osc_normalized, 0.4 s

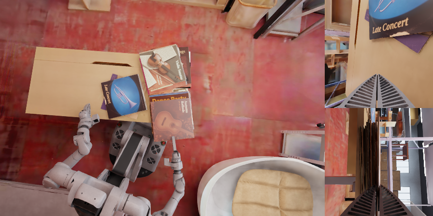R 375 -290 56, 88 47 -2, 2 0 100, 4. L 367 409 116, 62 44 -64, -52 -37 -77, 0. Camera 405 -189 1520, 11 5 -99, 37 -93 0

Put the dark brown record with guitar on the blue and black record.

[-0.006, 0.004, 0.190, 0.001, 0.006, 0.002, 1.00, 0.000, 0.000, 0.000, 0.000, 0.000, 0.000, 1.00]
